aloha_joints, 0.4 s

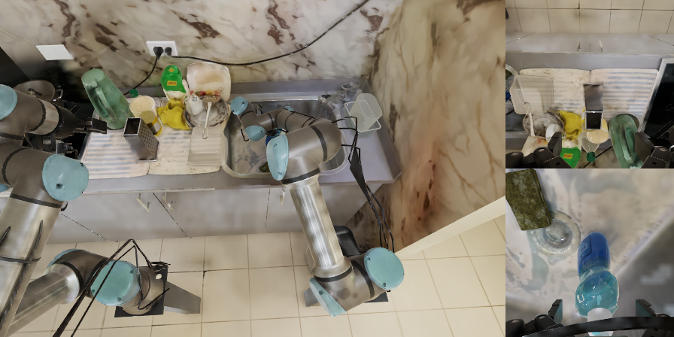R joints 110 -32 70 -133 -125 81, 749 -135 170, 26 -51 -82, 89 46 0, 87. L joints 72 -126 111 -103 -82 -16, 378 443 650, 48 0 -88, 0 100 0, 88. Camera -122 -4 1257, 50 -2 -86, -5 -100 -1
[1.263, -2.193, 1.940, -1.797, -1.431, -0.276, 1.00, 1.913, -0.556, 1.213, -2.314, -2.175, 1.410, 1.00]

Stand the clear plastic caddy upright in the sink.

[1.263, -2.193, 1.940, -1.797, -1.431, -0.276, 1.00, 1.918, -0.568, 1.223, -2.309, -2.175, 1.414, 1.00]
